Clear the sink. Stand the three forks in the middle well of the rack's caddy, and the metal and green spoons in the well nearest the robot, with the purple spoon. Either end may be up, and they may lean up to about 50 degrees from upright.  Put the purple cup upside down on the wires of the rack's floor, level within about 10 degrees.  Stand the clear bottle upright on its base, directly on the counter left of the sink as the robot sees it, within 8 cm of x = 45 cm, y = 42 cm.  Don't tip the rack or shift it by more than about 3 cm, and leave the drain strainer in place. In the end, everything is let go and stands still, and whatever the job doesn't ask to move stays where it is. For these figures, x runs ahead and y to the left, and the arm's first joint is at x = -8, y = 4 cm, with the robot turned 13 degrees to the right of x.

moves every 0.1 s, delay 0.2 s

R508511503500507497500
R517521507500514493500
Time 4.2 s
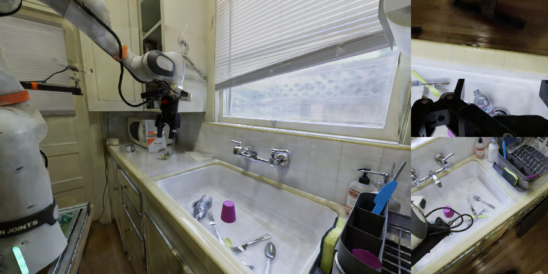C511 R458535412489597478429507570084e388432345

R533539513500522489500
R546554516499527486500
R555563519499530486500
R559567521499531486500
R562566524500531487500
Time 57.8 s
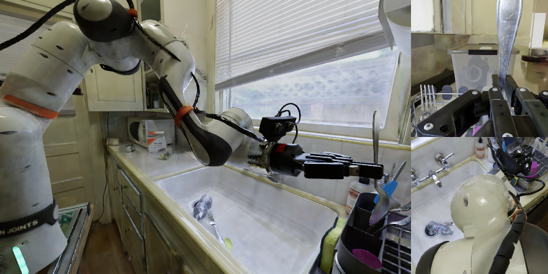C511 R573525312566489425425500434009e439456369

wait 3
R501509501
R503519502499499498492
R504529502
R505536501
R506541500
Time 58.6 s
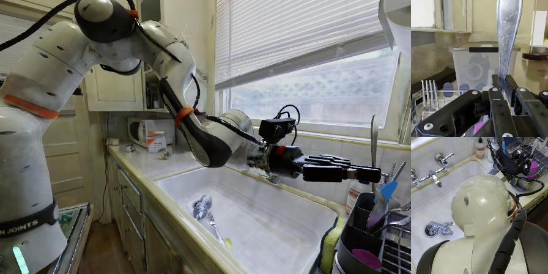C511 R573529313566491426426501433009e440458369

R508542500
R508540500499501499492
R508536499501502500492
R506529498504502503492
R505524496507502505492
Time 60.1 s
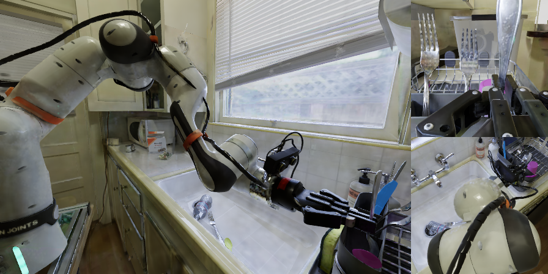C511 R576551312567499425425501433009e448468371

hold
hold
hold
R500501500500500500534
R499501500500500500534
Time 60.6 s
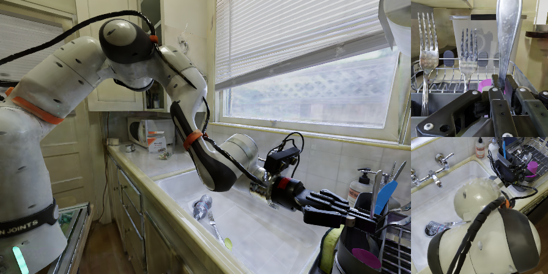C511 R576551312566499425425500434009e448468371

R499501501500499500532
R499501501500499500523
R490501511500499500515
R481501522500499500507
R467510539508501502500
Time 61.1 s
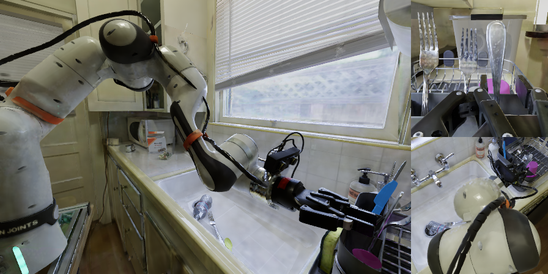C511 R576551313566499425425500434042e448467371

R453516553515503505500
R448525558525506508500
R445538558533508512500
R447546554536509514500
R451547548537510515500
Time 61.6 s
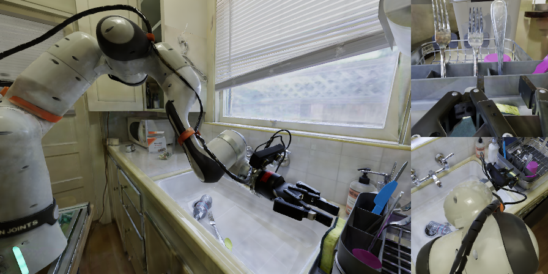C511 R566560330563518424422508438042e443463372

R453550545537512515500
R454553543536513515500
R454555544534514515500
R453557546532514515500
R452559547530514515500
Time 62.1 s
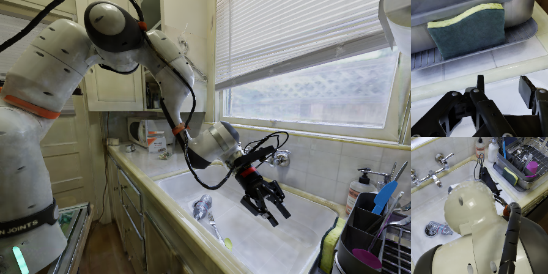C511 R551580351544562435412518457042e441458368

R453560547528515515500
R454563546526515516500
R455566545525515516500
R460565540522514516500
R465562535520513515500
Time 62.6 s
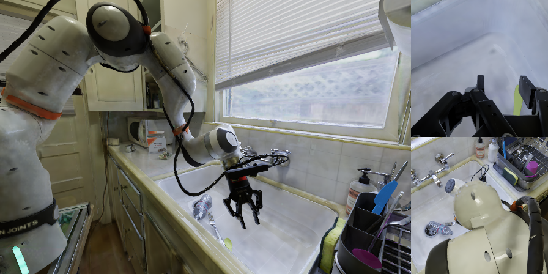C511 R535601371519589458403512481042e445461365

R476552525514510511500
R484545517509507508500
R490531508504503505500
R493521504502501503500
R494513501
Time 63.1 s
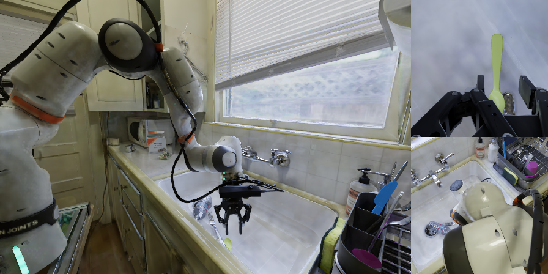C511 R526617381503597475400502495042e451467362

R495509500
R494507499
R494507498
R494507498
R495506498
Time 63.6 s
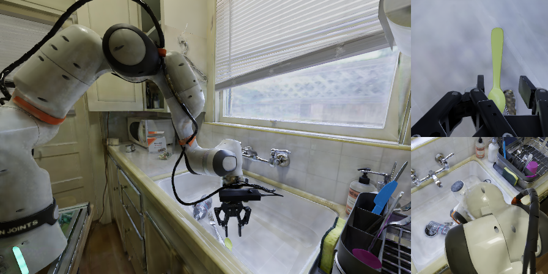C511 R526619382503597476400502495042e453469362

R496504498
R498501499
hold
R500498500
R500498500
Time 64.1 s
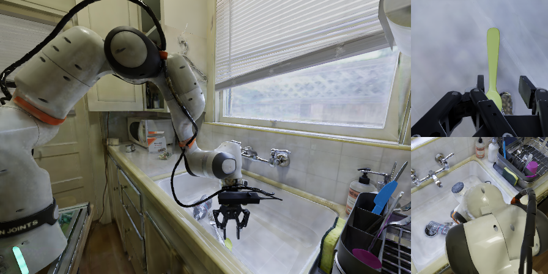C511 R525621381502597475400500495042e454471362

R500498500
R500498500
R500498500
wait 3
R501518496502502502494
R503538492505503504494
R503548490505502504500
R505552490504501503500
R505546494503501501500
R505537499
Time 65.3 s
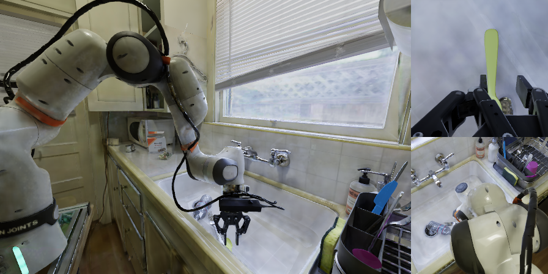C511 R525628378497598478400497497036e457475360

R505526502
R505519503
R505513502
R504511501
R503509501
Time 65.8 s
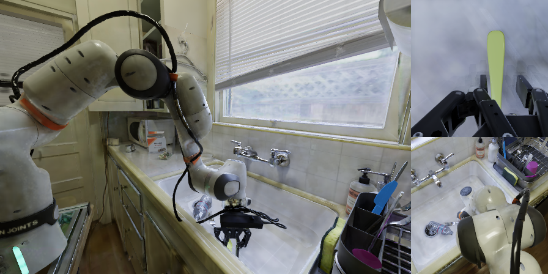C511 R525637377496598480400496498036e460482360

R503508501
R503508501
R503508501
R502507500
R502506499
R501503499
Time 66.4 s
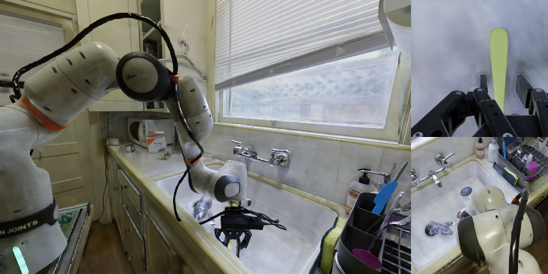C511 R525638378497598481400496498036e461483360

R502500498
R501499498
R501498499
hold
hold
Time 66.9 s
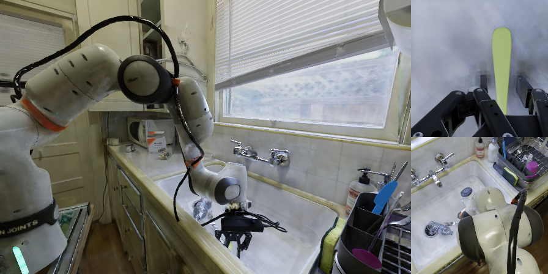C511 R526640377497598481400497498036e461484360

hold
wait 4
R499499499
R499499499
R499498499499500500464
R499498499500500500464
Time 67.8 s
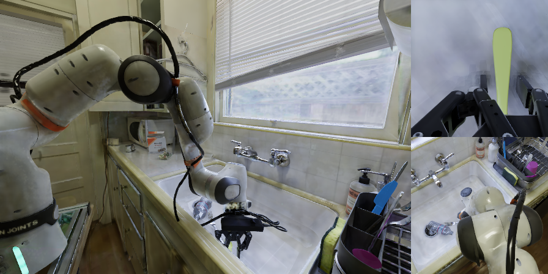C511 R526640377497598480400497497036e461484360

R499498500500500500467
R499498500500500500476
R499484497500500500485
R500471495500499500485
R504447485493496496485
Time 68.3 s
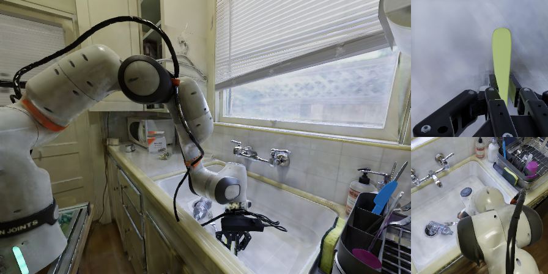C511 R526639377497598480400497497015e460482361

R505428475486492492490
R505416465479490489490
R503411462476490487490
R502412460474491486490
R503415458474491486490
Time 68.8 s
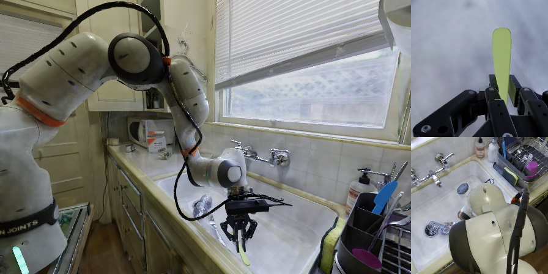C511 R534618370512593466401508485015e453471363

R505419455473491486490
R507421454473492487490
R510423453473492487490
R512423454473492487490
R514424454472492486490
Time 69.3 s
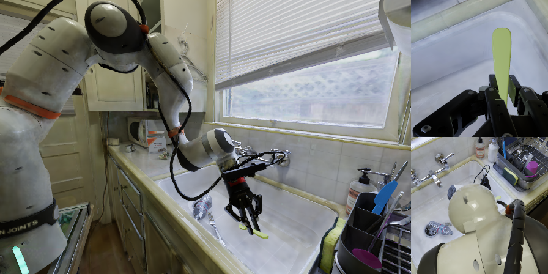C511 R540588354536572440408518466015e440457368

R515424455472493486490
R516425456471493486490
R517425456470493486490
R519426456469494486490
R520426456469494486490
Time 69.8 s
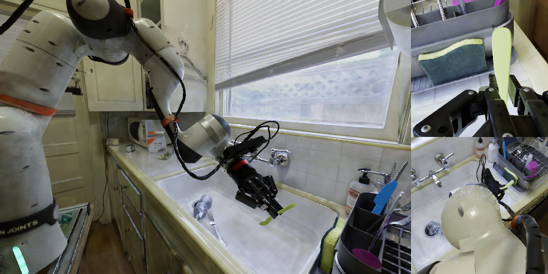C511 R549560337554537425416517449015e433451368

R523428455468495485490
R525430455466495485490
R525443458468496485490
R525456463469496486490
R523475473474497488490
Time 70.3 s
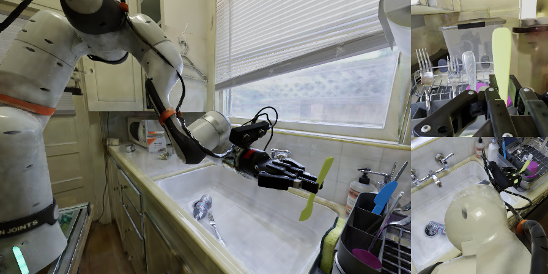C511 R558532318563495423423508437015e433452368

R523487482479498490490
R519496492486499493490
R515499498492499495490
R512499500495500496490
R509498500497500497490
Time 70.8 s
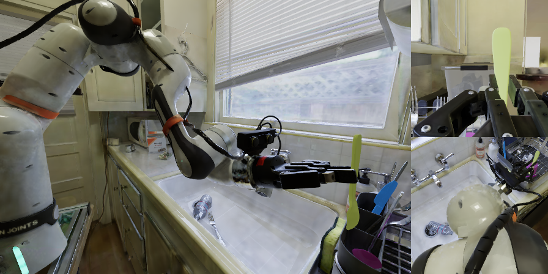C511 R563526311564472428425500434015e438457371

R507497499498500497490
R506498498
R505499498
R503501499
R502502500
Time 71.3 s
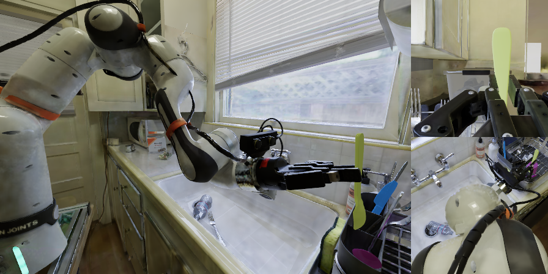C511 R565525311563469429425500434015e440460373

R501502501
hold
hold
hold
hold
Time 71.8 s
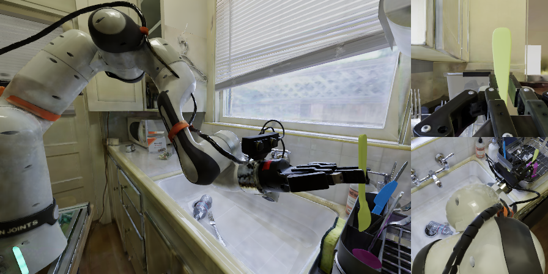C511 R566526311563468429425500433015e441461373

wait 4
R498509500502501501490
R497519501503501502490
R497529501503501502490
R496537500
R497543497
R499547496500501500490
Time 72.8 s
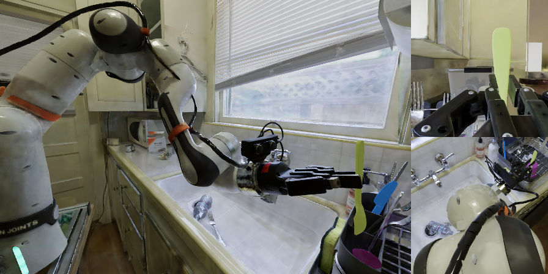C511 R565531312564470429426500433015e443463373

R502545494
R504541494500502500490
R505534494502502501490
R506528494504502503490
R504519494504502502490
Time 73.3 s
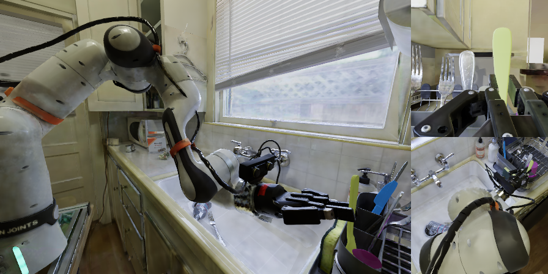C511 R565545311565472429426499432015e447470375

R503513494504502502490
R503509495504502501490
R502508496503502501490
R502508496503502501490
R502508496503502501490
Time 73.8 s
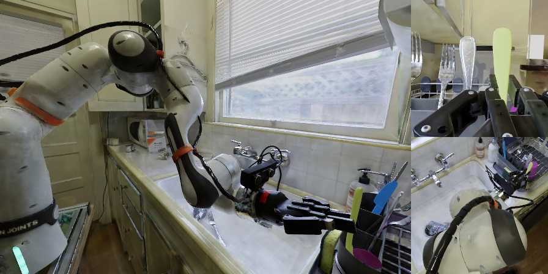C511 R566548310565473429426500433015e449472375

R502507497
R501504498
R501502499
hold
hold
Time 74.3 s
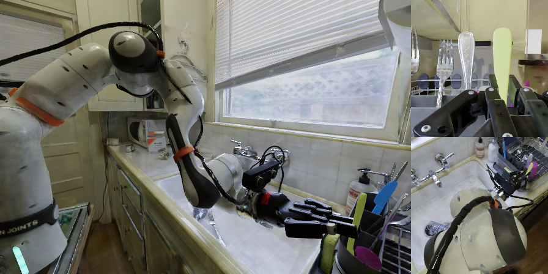C511 R566550309564476427425501434015e450473375

hold
R499498500
R499498501
R499499501
R499499502
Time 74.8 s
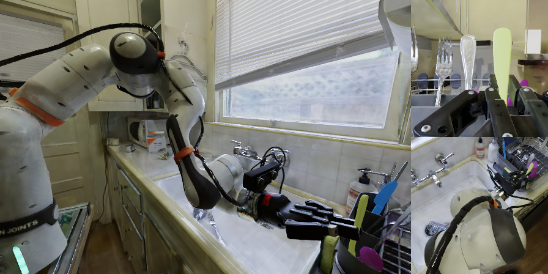C511 R566550309564476427425501434015e450473375

R499499502
R499499502
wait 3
R498500499
R498500499500500501527
R498501500500500501527
R498500500500500500526
